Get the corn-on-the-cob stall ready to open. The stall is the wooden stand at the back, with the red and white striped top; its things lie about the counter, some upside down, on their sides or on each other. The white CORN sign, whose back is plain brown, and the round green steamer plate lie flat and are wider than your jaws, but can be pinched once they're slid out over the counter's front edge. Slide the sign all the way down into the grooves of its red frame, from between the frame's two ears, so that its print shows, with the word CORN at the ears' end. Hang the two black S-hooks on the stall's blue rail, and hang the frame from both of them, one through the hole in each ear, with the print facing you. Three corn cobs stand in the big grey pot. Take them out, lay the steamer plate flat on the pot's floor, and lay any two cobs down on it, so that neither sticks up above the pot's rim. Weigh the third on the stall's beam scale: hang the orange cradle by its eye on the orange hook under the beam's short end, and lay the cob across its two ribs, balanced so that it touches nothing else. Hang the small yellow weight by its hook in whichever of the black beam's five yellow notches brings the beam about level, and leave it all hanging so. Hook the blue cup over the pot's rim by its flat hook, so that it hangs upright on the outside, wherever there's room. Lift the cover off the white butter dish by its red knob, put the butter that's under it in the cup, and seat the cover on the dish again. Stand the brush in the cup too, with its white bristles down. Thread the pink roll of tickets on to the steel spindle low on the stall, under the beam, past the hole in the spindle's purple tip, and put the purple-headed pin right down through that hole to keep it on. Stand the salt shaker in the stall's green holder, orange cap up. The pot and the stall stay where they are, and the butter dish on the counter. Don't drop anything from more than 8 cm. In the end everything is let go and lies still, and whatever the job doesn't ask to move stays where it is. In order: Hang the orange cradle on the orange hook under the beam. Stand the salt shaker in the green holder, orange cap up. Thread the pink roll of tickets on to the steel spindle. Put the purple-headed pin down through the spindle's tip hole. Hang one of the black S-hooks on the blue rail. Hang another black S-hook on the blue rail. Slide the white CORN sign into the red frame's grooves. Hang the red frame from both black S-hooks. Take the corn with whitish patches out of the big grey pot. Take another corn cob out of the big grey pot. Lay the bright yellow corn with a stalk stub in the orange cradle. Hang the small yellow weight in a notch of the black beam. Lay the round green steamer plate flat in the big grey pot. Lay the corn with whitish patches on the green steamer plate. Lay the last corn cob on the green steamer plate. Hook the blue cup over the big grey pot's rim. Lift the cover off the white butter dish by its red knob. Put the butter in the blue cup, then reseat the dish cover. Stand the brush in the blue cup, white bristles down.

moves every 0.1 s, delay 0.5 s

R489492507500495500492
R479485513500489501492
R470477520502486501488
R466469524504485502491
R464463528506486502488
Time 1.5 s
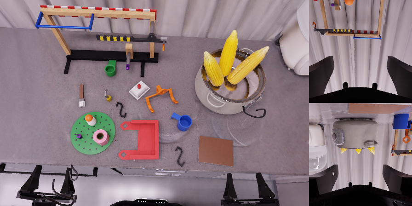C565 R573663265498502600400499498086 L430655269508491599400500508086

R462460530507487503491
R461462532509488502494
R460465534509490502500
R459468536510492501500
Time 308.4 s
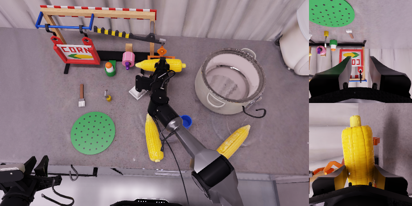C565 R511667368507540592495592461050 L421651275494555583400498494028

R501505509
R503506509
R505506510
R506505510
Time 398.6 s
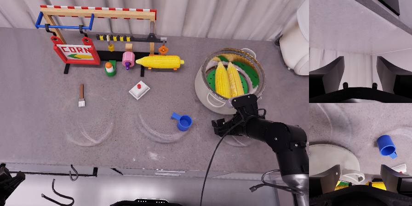C565 R561659304475585547406491466078 L390651264449556565421498439052

R468541520496490500500
R471536519496493501500
R475529515496495501500
R478525511496496501500
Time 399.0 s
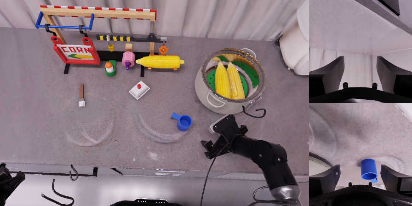C565 R554674296468585541419498441078 L390651264449556565421498439052

R485518505496497502500
R490513501495499502500
R493510498495499502500
R494509497495500502500
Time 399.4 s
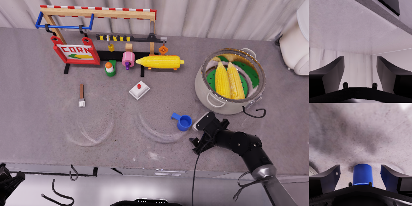C565 R545684303465586538427501432078 L390651264449556565421498439052

R495509496495500502500
R495509496495500502500
R495507497495500502500
R496505497496500502500
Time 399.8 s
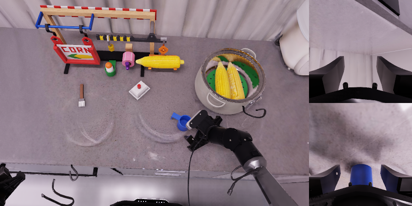C565 R542687306465586537429502429078 L390651264449556565421498439052

R497502497
R499501497
R499500498
hold
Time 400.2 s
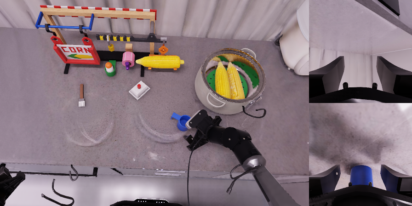C565 R542689306464586536429500430078 L390651264449556565421498439052

hold
hold
R495499507501500500500
R490498512502500500500
